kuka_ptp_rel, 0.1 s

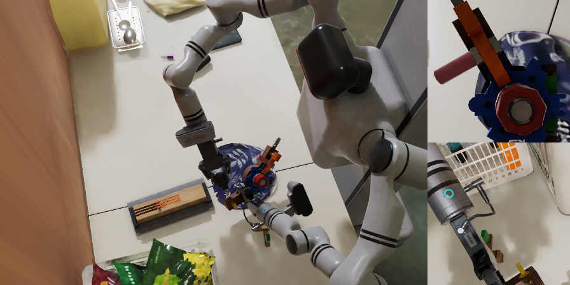R joints -119 -96 45 -52 -64 -66 -239, 307 27 119, -23 63 -74, 94 -5 -34, 32. L joints -28 -73 166 101 155 2 -114, 249 69 59, 25 -68 -69, -27 64 -72, 29. Camera 436 542 1385, -9 -44 -89, -98 21 0

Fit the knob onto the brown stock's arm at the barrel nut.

R: GRIP(0.0)
L: PTP_REL {A1 0.48, A2 -0.11, A3 -0.26, A4 0.04, A5 0.32, A6 0.23, A7 0.17}
L: GRIP(0.0)
